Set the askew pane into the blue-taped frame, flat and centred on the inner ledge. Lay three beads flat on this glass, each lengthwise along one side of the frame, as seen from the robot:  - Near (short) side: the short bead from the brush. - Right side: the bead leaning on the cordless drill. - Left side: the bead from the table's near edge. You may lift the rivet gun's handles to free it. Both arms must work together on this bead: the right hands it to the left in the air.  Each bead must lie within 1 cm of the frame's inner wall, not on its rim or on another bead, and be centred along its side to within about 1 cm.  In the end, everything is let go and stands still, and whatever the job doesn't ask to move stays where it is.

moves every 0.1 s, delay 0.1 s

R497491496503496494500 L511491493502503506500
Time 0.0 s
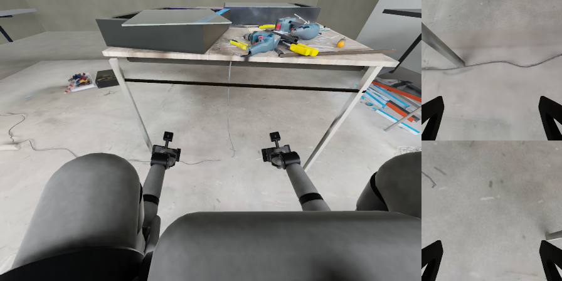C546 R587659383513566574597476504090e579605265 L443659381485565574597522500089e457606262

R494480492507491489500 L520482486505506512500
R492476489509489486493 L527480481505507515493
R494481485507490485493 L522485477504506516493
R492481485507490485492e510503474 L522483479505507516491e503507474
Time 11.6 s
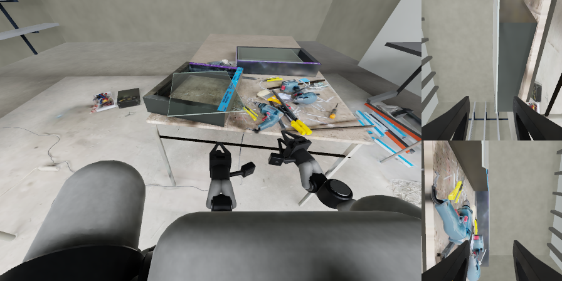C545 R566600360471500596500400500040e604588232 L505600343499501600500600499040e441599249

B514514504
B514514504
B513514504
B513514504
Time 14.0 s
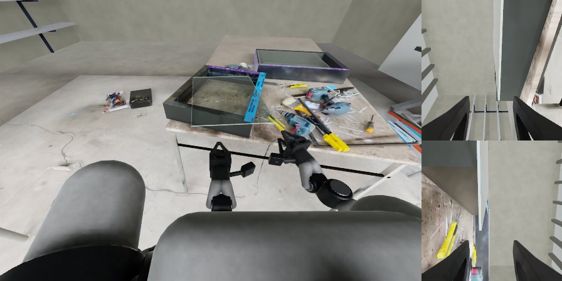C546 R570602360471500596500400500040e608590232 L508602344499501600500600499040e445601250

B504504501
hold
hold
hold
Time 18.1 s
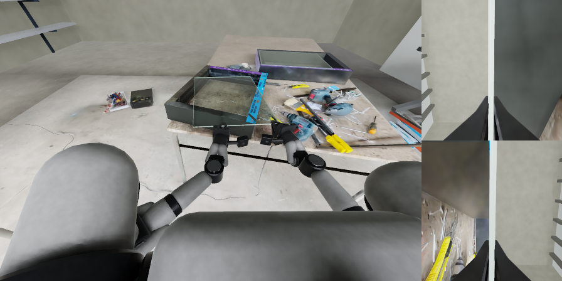C545 R570605384474500597499400500004e594597252 L514605381519500598501600500004e451598269

hold
R495497497499502500497 L494496501500502500496
R490496493499503500497 L488495501500503500496
R483492490499505501497 L482493502499504501496
R480493488499505501497 L479492503499505501496
R475493486500506501497 L474493505500506501496
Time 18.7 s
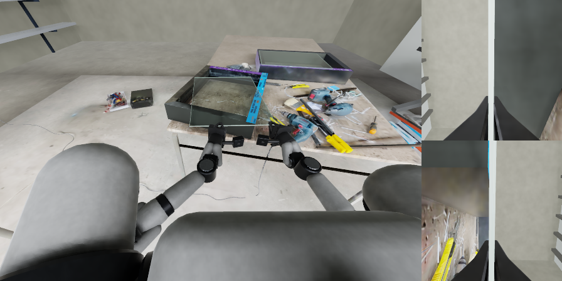C545 R564604381480503598500400503005e591599249 L509604380525502597500600498004e445595267

R473496485501507500497 L472494505500506501496
R470495484502507501497 L471495506500506501496
R470494485502506501497 L471494506501507500496
R470494486501506501497 L471492508501507500496e484490496
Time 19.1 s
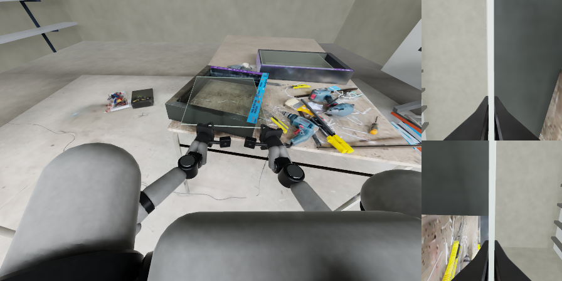C545 R554605376490503599499400503005e584603245 L498605381535503594500600497004e436591266

R469494486501506501497 L471493508502506501496e487491497
R469495487501506502497 L472494509501505500496
R468496487501506502497 L473495508501506500496
R469495489501506501497 L474493510501506501496
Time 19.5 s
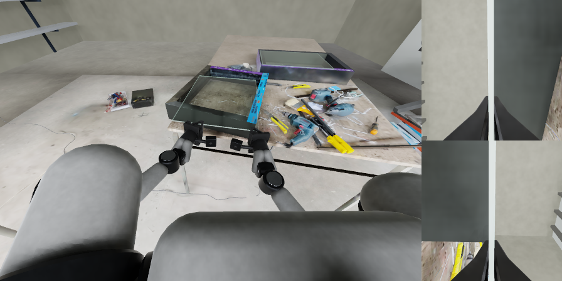C545 R542605371500503600500400503005e575607244 L488605383544503590499600497004e430588265

R471496491501505501497 L477492510501505501496e496495503
R478495494502503501497 L483492509501503500496e501501501
R483497495501503501497 L487494508501503500496
R486499495501504501497 L490497506501503500496
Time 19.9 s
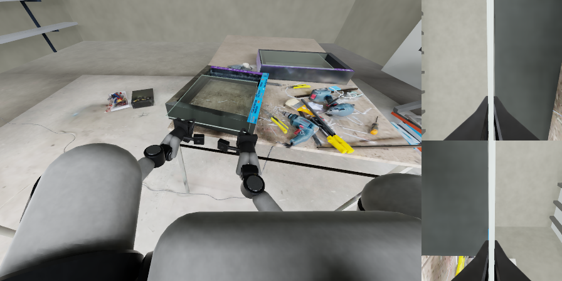C545 R533604369506502600501400502004e567609244 L481604386549503587498600498004e428586266

R485498495501503501497e490500503 L490495506501503500496
R487497495e493499503 L492494505e504503501
R491499496500501501497 L495494504e506507499
R494500496 L497498503500502501496
